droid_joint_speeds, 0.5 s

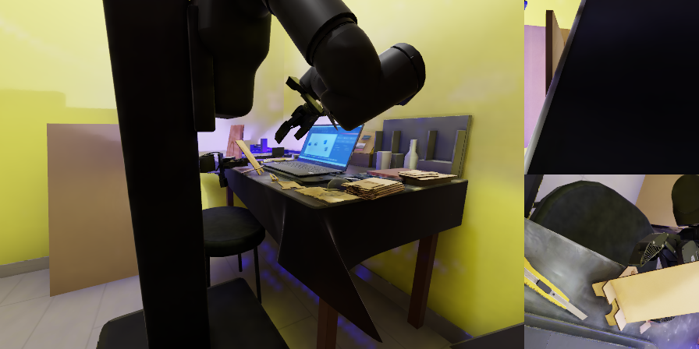R joints -16 -36 48 -144 13 50 71, 214 67 158, -19 69 -70, 93 35 9, 108. L joints 38 25 5 -71 -129 59 72, 193 311 58, 77 -64 7, 64 77 0, 108. Camera -208 -630 198, 42 89 -20, 91 -43 0

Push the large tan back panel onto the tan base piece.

[0.00, 0.00, 0.00, 0.00, 0.00, 0.00, 0.00, 0.00, 0.20, 0.05, 0.09, -0.07, 0.11, 0.03, 0.04, 0.00]
